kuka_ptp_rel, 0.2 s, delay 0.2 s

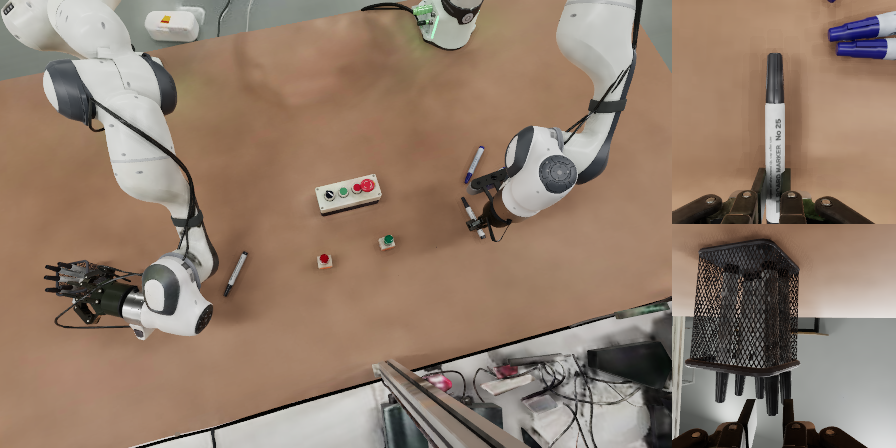R joints 30 71 -36 -66 -33 82 -58, 606 -686 129, -42 -90 -14, 91 -41 -7, 24. L joints 4 46 -23 -90 24 133 146, 679 360 29, 0 0 -100, -12 99 0, 13. Camera 827 -93 951, -26 7 -96, 24 97 0

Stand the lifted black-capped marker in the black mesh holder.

R: PTP_REL {A1 2.32, A2 -1.37, A3 0.28, A4 -0.95, A5 0.25, A6 -1.90, A7 0.24}
R: GRIP(39.7)
L: PTP_REL {A1 -0.06, A2 -2.45, A3 -0.92, A4 -1.17, A5 -0.71, A6 -1.27, A7 -0.57}
L: GRIP(0.4)
